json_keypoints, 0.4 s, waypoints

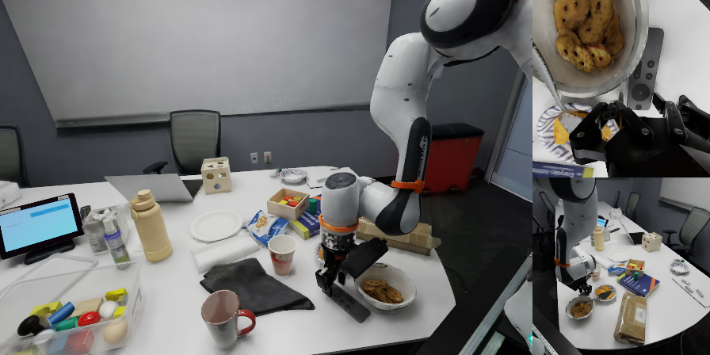R 380 159 20, 0 -1 -100, -6 100 -1, 56. Camera 18 590 630, 77 -48 -42, -56 -83 -7
{"arm": {"points": [379.6, 160.1, 139.9, 382.0, 120.7, 20.3, 377.2, 196.8, 19.4]}}

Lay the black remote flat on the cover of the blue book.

{"arm": {"points": [380.8, 161.8, 130.9, 382.1, 123.2, 11.0, 379.2, 199.7, 10.8]}}
